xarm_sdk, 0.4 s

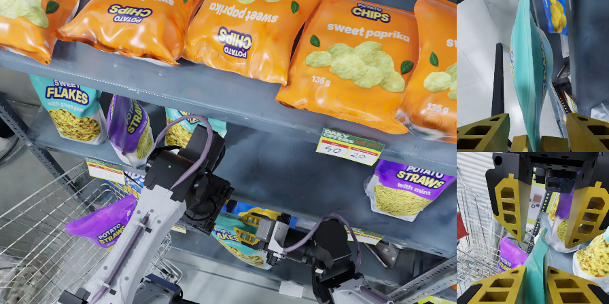R 182 83 177, 9 99 -6, 95 -7 30, 11. L 194 137 188, 14 -25 -96, 95 -24 20, 42. Camera -92 34 1059, 43 12 -89, 27 -96 0
right.set_servo_cartesian([181.7, 83.5, 177.0, 100.5, -72.3, 164.7])
right.set_gripper_position(99)
left.set_servo_cartesian([193.9, 137.5, 188.4, 168.2, 11.8, 73.6])
left.set_gripper_position(382)

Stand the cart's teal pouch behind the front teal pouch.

right.set_servo_cartesian([181.0, 83.2, 181.0, 97.2, -70.7, 168.3])
right.set_gripper_position(5)
left.set_servo_cartesian([192.0, 148.6, 195.1, 169.1, 10.8, 74.2])
left.set_gripper_position(377)
